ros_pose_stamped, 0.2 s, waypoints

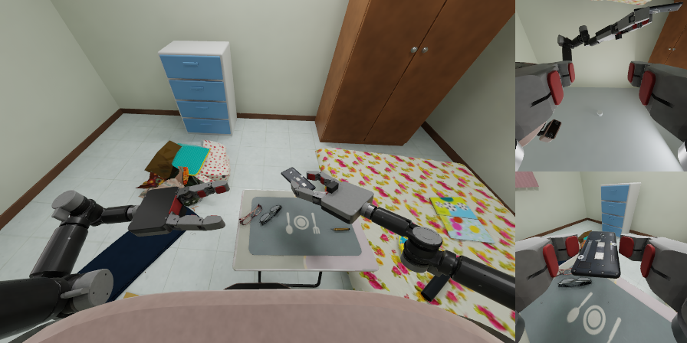R 543 -187 234, 73 58 -35, 60 -80 -7, 59. L 345 100 378, 1 -99 17, 100 1 -4, 106. Base. Camera 78 2 829, 65 -1 -76, -1 -100 0
right_pose: {position: {x: 0.5425, y: -0.1869, z: 0.2342}, orientation: {x: -0.785, y: -0.242, z: -0.531, w: 0.209}}
right_gripper: {position: 0.0587}
left_pose: {position: {x: 0.3449, y: 0.1002, z: 0.3781}, orientation: {x: 0.443, y: 0.468, z: -0.548, w: 0.533}}
left_gripper: {position: 0.1060}
base: {forward: 0.0000, left: 0.0000, turn_left: 0.000}

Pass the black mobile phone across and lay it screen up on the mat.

right_pose: {position: {x: 0.5348, y: -0.1942, z: 0.2518}, orientation: {x: -0.773, y: -0.256, z: -0.529, w: 0.238}}
right_gripper: {position: 0.0255}
left_pose: {position: {x: 0.3448, y: 0.1002, z: 0.3782}, orientation: {x: 0.443, y: 0.467, z: -0.548, w: 0.534}}
base: {forward: 0.0000, left: 0.0000, turn_left: 0.001}
